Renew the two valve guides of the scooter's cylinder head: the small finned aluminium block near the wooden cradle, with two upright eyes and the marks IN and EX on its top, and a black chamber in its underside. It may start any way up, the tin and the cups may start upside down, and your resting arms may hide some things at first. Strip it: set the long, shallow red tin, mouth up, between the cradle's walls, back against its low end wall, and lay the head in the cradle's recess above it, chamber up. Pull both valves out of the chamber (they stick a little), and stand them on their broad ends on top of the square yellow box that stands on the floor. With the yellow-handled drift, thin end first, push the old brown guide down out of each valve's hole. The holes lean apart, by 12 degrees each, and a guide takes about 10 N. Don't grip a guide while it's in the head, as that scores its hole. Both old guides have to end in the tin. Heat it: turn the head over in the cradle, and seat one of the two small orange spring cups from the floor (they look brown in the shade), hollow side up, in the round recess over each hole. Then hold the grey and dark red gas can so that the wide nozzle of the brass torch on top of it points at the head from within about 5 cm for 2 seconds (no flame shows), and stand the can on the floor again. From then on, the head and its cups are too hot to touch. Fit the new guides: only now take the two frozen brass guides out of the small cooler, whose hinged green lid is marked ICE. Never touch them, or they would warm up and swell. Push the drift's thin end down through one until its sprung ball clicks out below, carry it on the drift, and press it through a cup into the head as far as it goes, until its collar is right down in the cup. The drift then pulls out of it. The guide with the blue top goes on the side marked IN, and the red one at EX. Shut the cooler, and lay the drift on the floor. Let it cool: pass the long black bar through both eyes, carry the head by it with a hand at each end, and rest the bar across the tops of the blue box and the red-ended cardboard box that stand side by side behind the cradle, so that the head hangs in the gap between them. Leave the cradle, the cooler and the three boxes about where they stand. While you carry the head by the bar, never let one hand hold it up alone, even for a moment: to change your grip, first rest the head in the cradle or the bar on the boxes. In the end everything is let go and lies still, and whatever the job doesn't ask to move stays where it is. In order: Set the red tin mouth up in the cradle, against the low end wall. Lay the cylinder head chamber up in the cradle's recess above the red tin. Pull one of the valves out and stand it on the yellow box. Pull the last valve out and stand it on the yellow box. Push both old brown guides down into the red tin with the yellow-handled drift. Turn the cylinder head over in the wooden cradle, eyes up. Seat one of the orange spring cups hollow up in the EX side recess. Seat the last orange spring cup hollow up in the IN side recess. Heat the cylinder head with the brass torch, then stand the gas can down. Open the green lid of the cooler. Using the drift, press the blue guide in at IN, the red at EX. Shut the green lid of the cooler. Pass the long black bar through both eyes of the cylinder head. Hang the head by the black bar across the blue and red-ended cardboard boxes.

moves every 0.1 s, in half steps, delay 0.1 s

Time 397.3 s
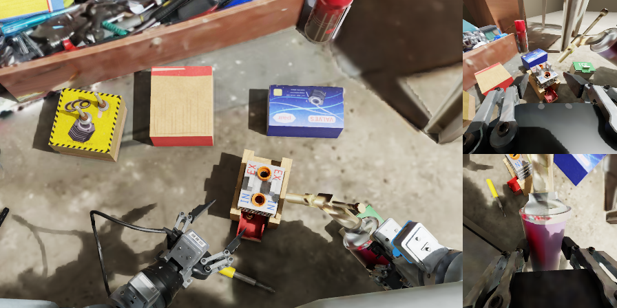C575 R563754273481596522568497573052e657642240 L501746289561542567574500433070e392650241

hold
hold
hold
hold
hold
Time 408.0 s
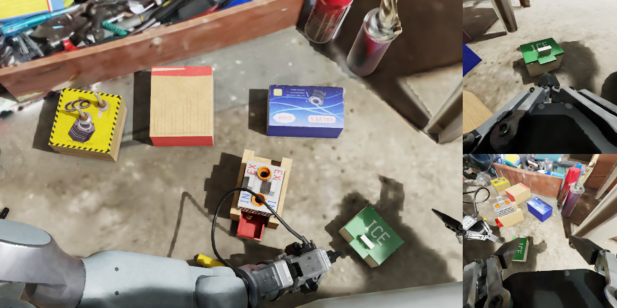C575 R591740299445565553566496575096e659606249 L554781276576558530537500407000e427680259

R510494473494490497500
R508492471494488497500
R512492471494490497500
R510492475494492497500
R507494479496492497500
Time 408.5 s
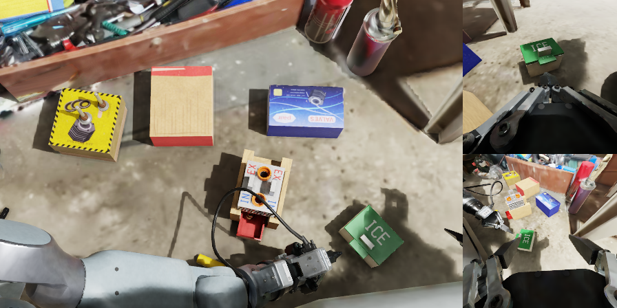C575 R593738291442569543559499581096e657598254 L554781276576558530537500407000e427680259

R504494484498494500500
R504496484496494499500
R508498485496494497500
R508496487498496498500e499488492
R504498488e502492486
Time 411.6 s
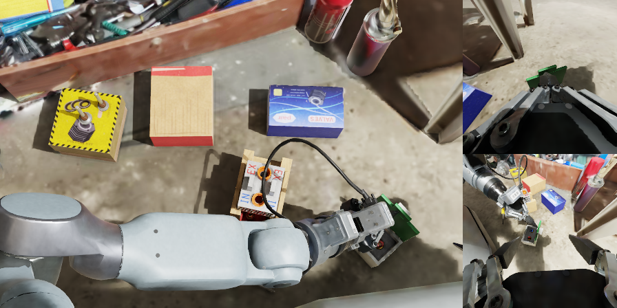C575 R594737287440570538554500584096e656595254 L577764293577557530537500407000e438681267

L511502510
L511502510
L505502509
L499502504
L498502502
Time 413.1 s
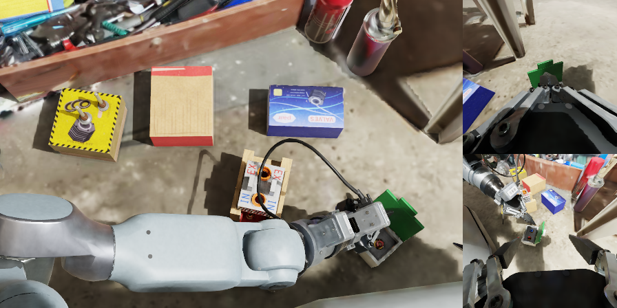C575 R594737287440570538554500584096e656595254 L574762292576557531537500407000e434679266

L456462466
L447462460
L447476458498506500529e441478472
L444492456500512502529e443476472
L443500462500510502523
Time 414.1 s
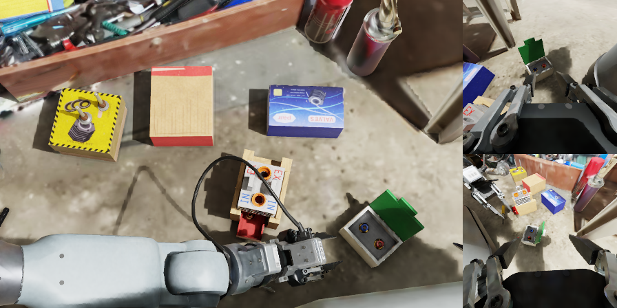C575 R594737287440570538554500584096e656595254 L547759275578560517521501402041e411666259

L431532490501518506500e470474486
L431532488501520506500e474478484
L430532494499518504500
L430530496499518504500
L428534496501518506500
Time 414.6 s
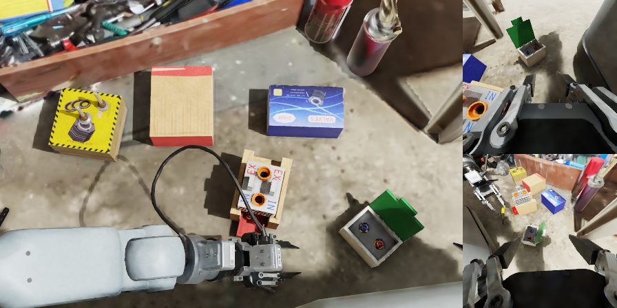C575 R594737287440570538554500584096e656595254 L530767271578563503504501400042e405659257

L428534494501518506500
L428534494501518506500
L426534498501518506500
L427532500501520506500
L425532500501518506500e495496495
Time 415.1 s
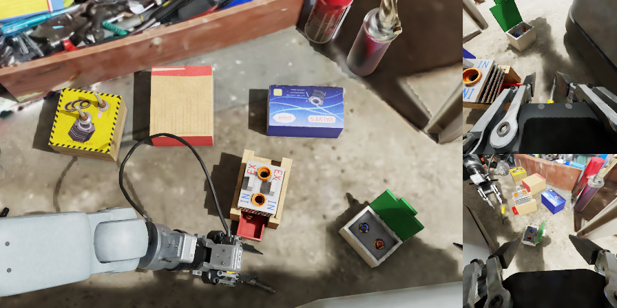C575 R594737287440570538554500584096e656595254 L513774269575566491486502401042e402655257

L427532504499518506500e497500494
L428534508499518506500
L436530511501516504500
L456520508502510502500
L462518509499508504500
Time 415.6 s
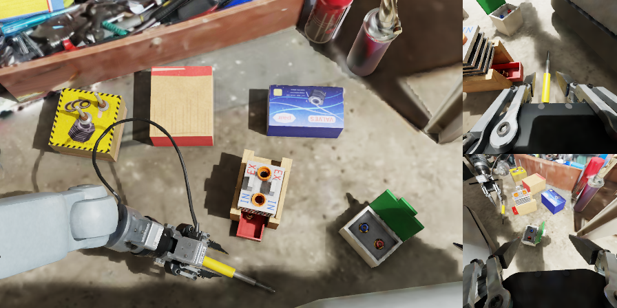C575 R594737287440570538554500584096e656595254 L496782270569569480471501404042e402654258

L467514507500510502500
L468514514502508502500
L471512508499506504500
L479510505500506502500
L483506506
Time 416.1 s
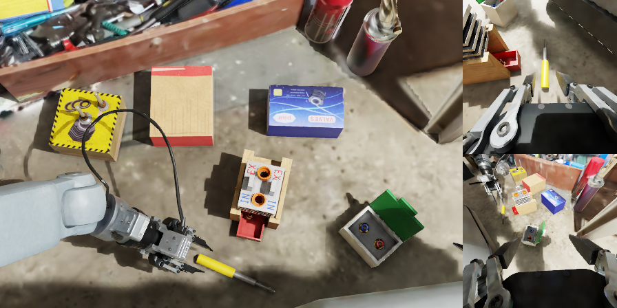C575 R594737287440570538554500584096e656595254 L489784272567570476465500406042e403654260

L483508504500504502500
L484508502
L487506504500504500500e503508496
L486506502500506500500
L492504501
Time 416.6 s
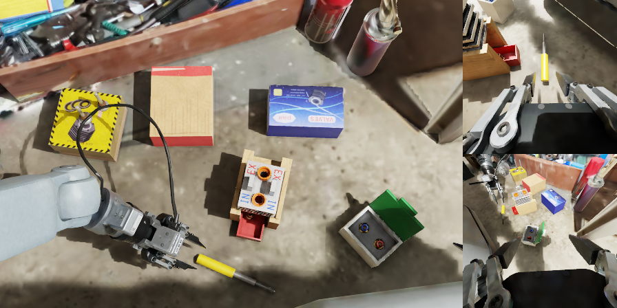C575 R594737287440570538554500584096e656595254 L485786274566571473462500407042e404655260

L498502498
L501500496
L501500496
L501500496
L501500496
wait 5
L515514494
L525526491
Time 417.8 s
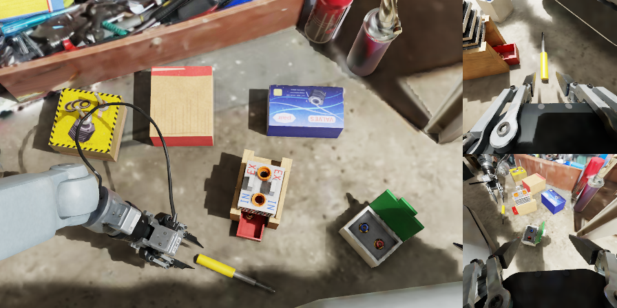C575 R594737287440570538554500584096e656595254 L485786273565571473461500408042e404656260

L526526489
L515522494
L513518496
L513516496
L508512497
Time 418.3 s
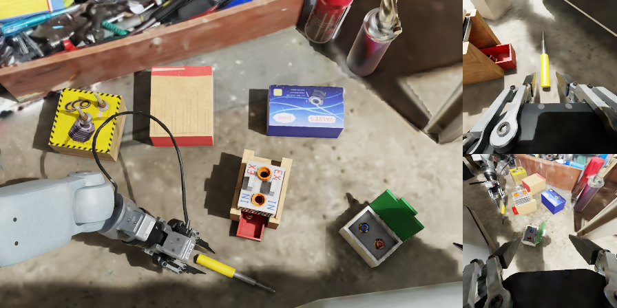C575 R594737287440570538554500584096e656595254 L491791271565570472461500408042e408660261

L506512499
L508512499
L508512497
L508512497
L504508499500500502460e503512490
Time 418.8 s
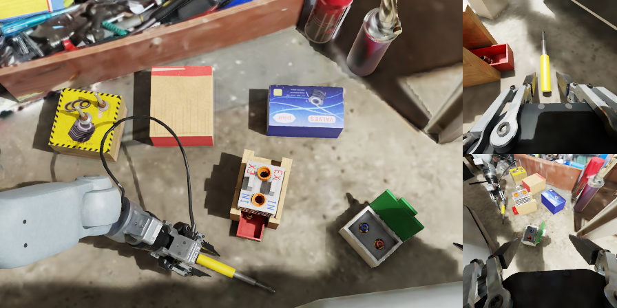C575 R594737287440570538554500584096e656595254 L493794270565570472461500408042e410662261

L502504500500500502460e499508492
L499500504500498500470
L498500502500498500482
L500500502500500500482
L500500502500500500482
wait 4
R492522483505504507473 L500478500
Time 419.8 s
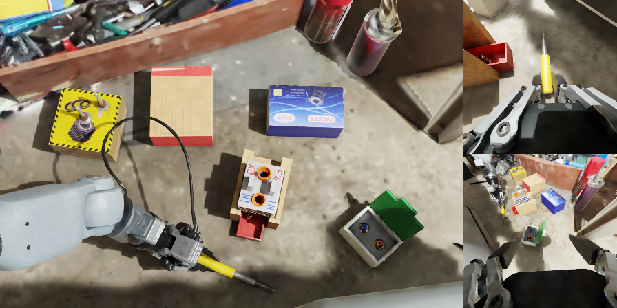C575 R594737287440570538554500584096e657597254 L493795270565571472461500408019e410663260

R482544467510508516473 L500458500
R484554455510510518480 L502450500
R489554460512512516495 L512444500504504499490
R487558460512512516500 L518436501508508499490
R488556458510510516500 L522436503510510497490
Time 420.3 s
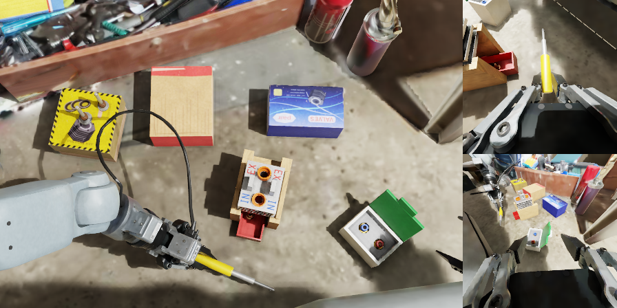C575 R589746280435557549560499580070e660615241 L493785271564572473460501408019e405657259

R491552462510510514500 L528434504512514498490
R496548469512512516500 L528430504516516498490
R503552466514516516500e403620216 L534422505518516499490e474468484
R523540479511516506500e408586293 L524446501512510498490e482482483
R534520501505514497500 L528444502512512498490
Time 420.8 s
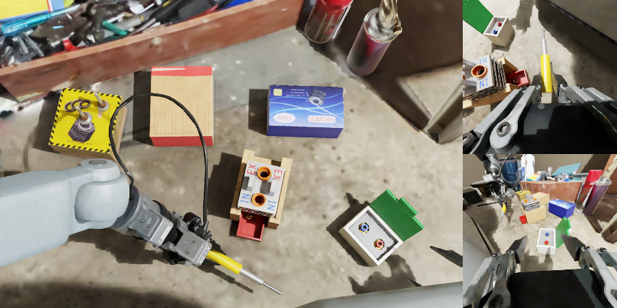C575 R583759268431542559566502575070e652641201 L499769272561575475449513415019e399648258

R520500515 L526438504516516500490
R503498505e483508475 L535422507518518499490
Re478512469 L526448504510510497490
R503498505 L526450504514514498490
L527444506520520501490
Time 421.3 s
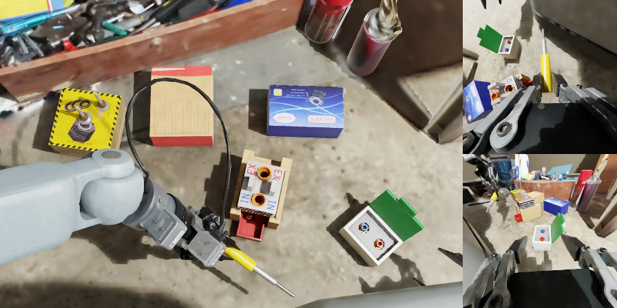C575 R585760270433543561568500574070e645644190 L503757273558578477440522423019e396643257

L534442505518518499490
Re471516466 L536450505520518499490e500494502
Re465518459 L538454505526524500490e503498506
R506500503 L550460507529526498490
L550474507529528498490
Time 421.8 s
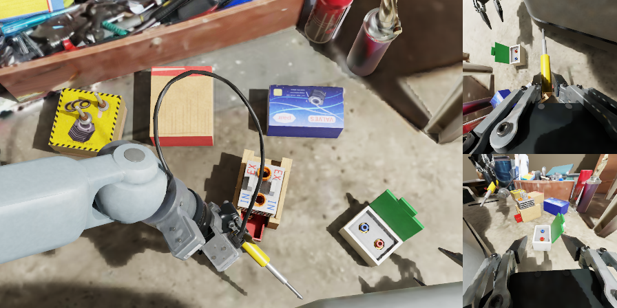C575 R585759270433543561568500574070e642646186 L510746275553583484427535441019e397640259

Re473514474 L546488506528528500490
Re466518467 L544494506528526500490
L546494504528526500490
L546494504528526500490
R498500498 L546496504528528500490
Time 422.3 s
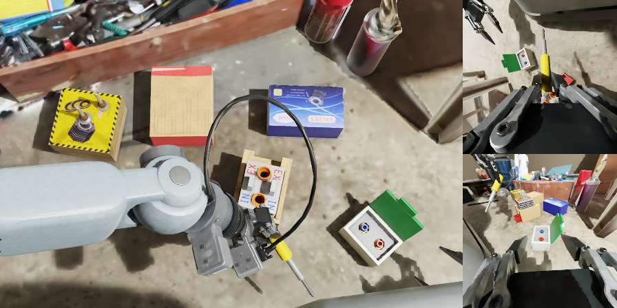C575 R586759270433543561568500574070e639647183 L521744279550586494416546470019e403642268

Re468518471 L542498504528528500490
Re464520469 L542498506528526500490
R501498504 L542496504526526500490
L542496504526526502490
L542498506528526502490e535516527
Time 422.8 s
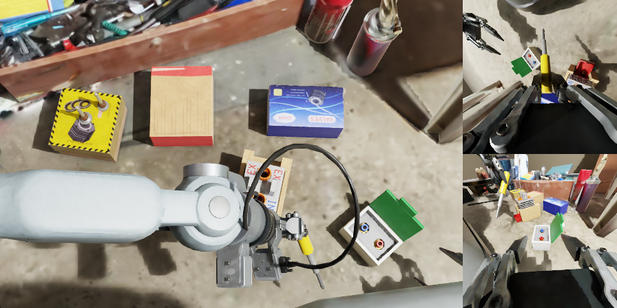C575 R586760270433543561568500574070e635649179 L532744281549587505413549503019e411644276

Re467520477 L542498504528528500490e535516523
Re461522472 L542498500526528500490
R504500503 L542500502526526502490
L539500508528526502490
L539500510528526502490
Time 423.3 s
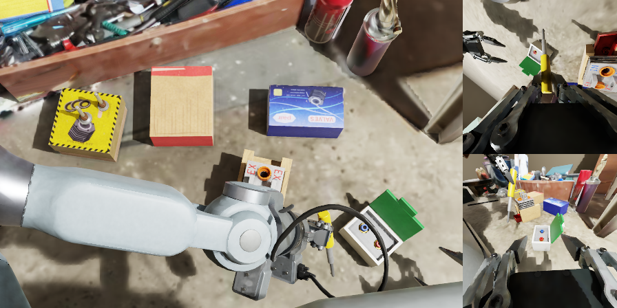C575 R586759270433543561568500574070e631651176 L542744283551585515417543536019e421647283

Re470518482 L539500508528526502490
Re465520479 L539500508528526502490
L537502509528526502490
L537502509528526502490
L537502509528526502490
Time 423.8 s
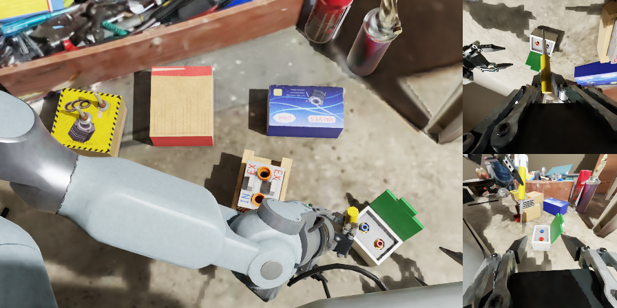C575 R586759270433543561568500574070e627653174 L553743286555580524429529564019e432647290

Re472518486 L539502510528526502490e533512511
Re466520483 L539502512530526502490e529516506
R502498502 L537502507526524500490
R500500502 L534502503522522501490
L522504503518516503490
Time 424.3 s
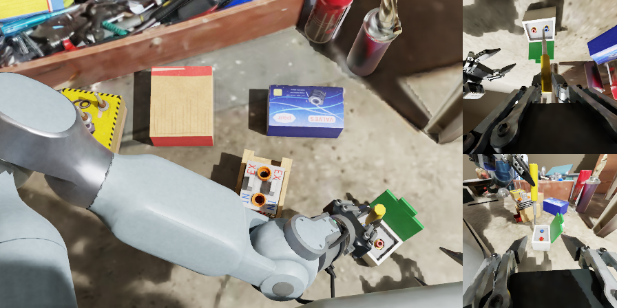C575 R586760270433543561568500574070e623655172 L564743288561573531447508585019e440650293

Re473516490 L514508504512510502490e501524490
Re469518488 L506516503506506501490e489534480
L506518499502502498490
L508514501504504499490
L508514499
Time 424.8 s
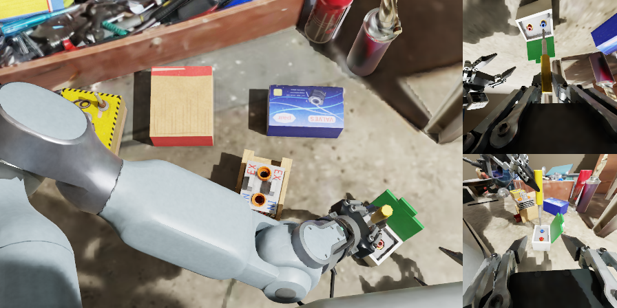C575 R586760270433543561568500574070e621657171 L566746289562571532452502588019e442653292

Re477514493 L508514499504504501490e494526483
Re471516490 L506512497e489532478
L503508496
hold
hold
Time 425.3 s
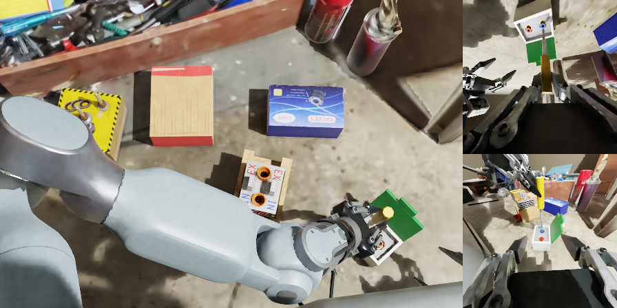C575 R585760270433543561568500574070e618658170 L567748289563571533454500589019e442657290

hold
hold
hold
hold
hold
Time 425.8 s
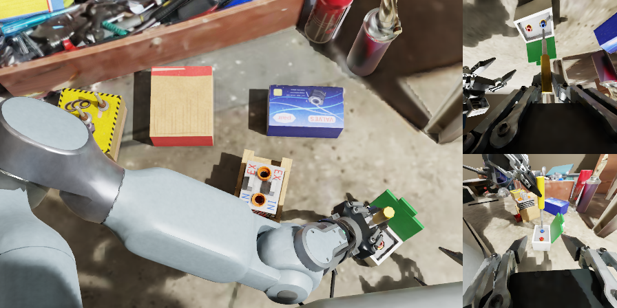C575 R585760270433543561567500574070e617658170 L567748289563571533454500589019e442658289

hold
L500502498500502500490
L503502496
L500508498
L500510500e492520485
L500510500e489524480
L500506500
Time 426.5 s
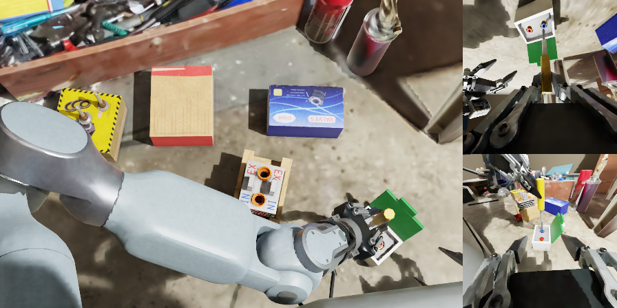C575 R585760270433543561567500574070e617658169 L567750289563571532455500589019e441659288

L502504500
hold
L500504500e492514487
Le490518484
L500506500
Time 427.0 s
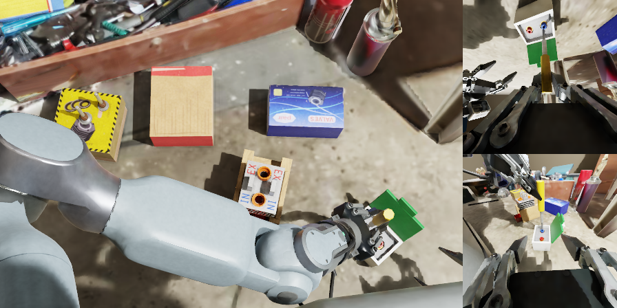C575 R585760270433543561567500574070e617658169 L567750289563571532455500589019e440662286

L502504500
L500506502
L500506500
L500506500e495512489
L500504498e495512489
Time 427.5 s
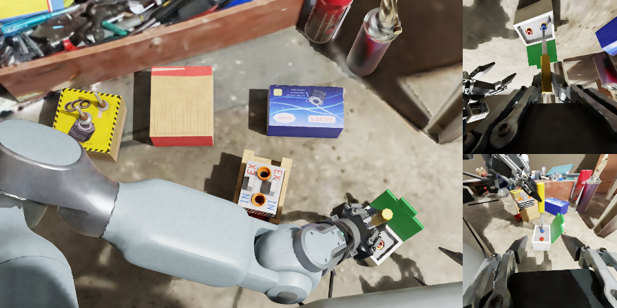C575 R585760270433543561567500574070e617658169 L567752289563571532455500589019e439663285

hold
hold
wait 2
L502514500
L502528500
L500536498
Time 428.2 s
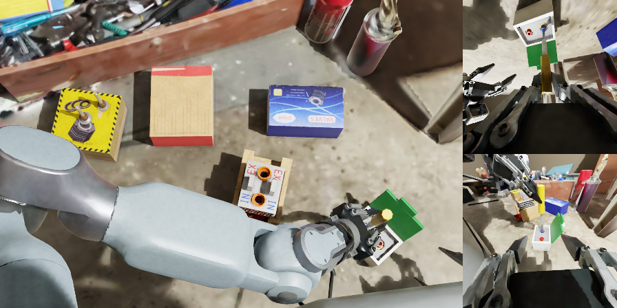C575 R585760270433543561567500574070e617659169 L567753289563571532455500589019e439665283

L500536498
Re480512495 L500530498e501524480
Re477514495 L500526498e497524477
R502498502 L500500500
L500476500
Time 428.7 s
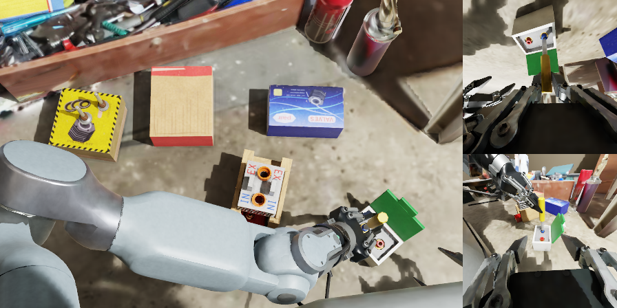C575 R585760270433543561568500574070e615660169 L567760289563571532455500589019e439669280

L502458498
L502454498
Re480514497 L502444500e482492497
Re478514497 L502434502e480492497
R472492512502498500500 L488442514502500498490
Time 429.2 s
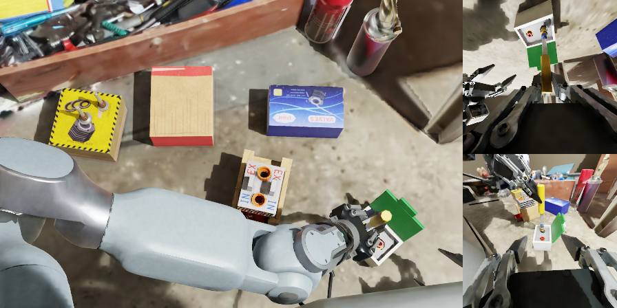C575 R585760270433543561567500574070e613660168 L567749289562571532455500589019e435666280

R445486520500494500500 L471458522504500499490
R424478524502492502500 L455472532506498499490
R447482515502494502500 L473480518
R447484515500496502500 L464480513504498499490
R437486515500494502500 L450476513506498497490
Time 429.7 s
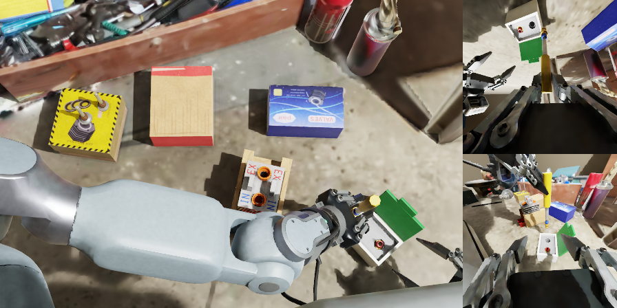C575 R574757274431543558564500577070e610662167 L560743294563570535454497589019e428661279

R420478521502492502500e500504502 L435476519506496499490
R449486515e509500505 L458482510
R446484513500494502500 L459478506505498497490
R438488511498494500500 L447474505506498497490
R424478522502492502500 L429478504506496499490
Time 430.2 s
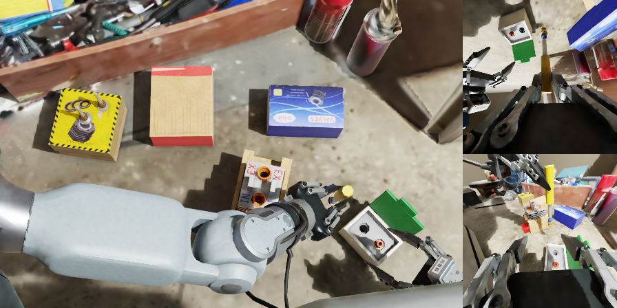C575 R561754278429543555561500579070e611662168 L547738297563567540451494587019e416654275

R447482517502494502500e507506509 L460480500e458480470
R449484517e512506512 L458482498504498499490
R437484515500494500500 L446476498506498497490
R423478517500490502500 L432476496506496497490
R449482517502494502500 L456482498
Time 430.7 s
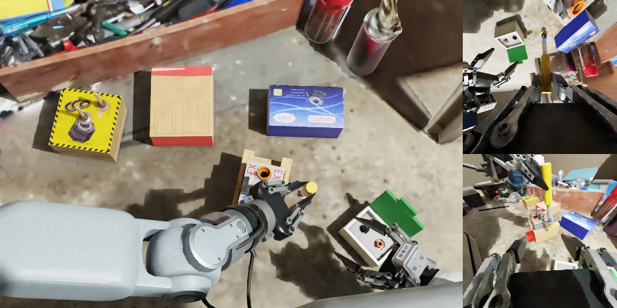C575 R544750282426543551557500582070e611665170 L530733298563563546449489585019e403646265

R449484517502496502500 L459480490504498499490
R445488515500496500500e504516517 L455476488506498499490
R441480518502494502500e509518519 L452482483504498499490
R452484511500492500500 L465482487505498497490
R464490511 L469488494
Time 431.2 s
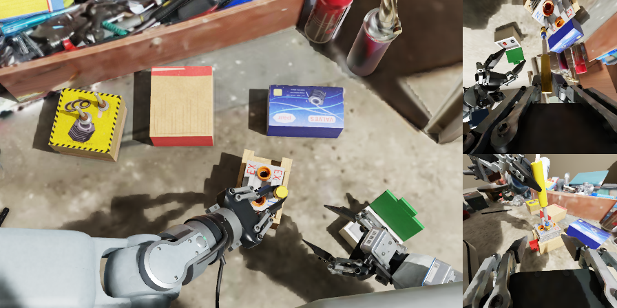C575 R534747285424542549554500584070e611668173 L521729295563561548447487584019e395640256

R481492507 L473502494
R492496503 L476508497504498503490
Re507500505 L482508497
Re509500505 L484508496
L487508494500498498490e493504481
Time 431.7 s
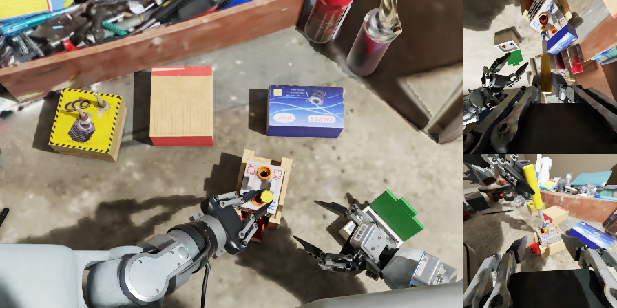C575 R530746287424543548553500585070e611670175 L516729294562560551447485583019e392638251

L489508492e493506481
L487510494
L492504497502498500490
L496502499
hold
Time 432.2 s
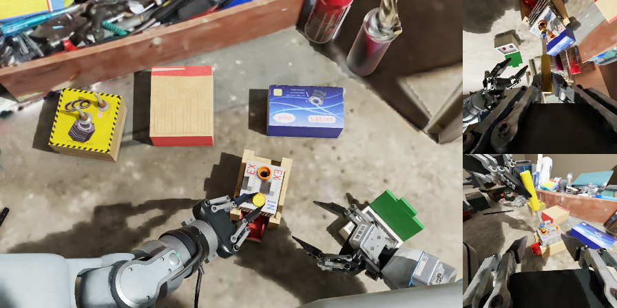C575 R530746287423542548553500585070e612670175 L513731293562559552445485582019e390638248

hold
hold
L502502498
L503506496500502498490
L500510500
L498512502
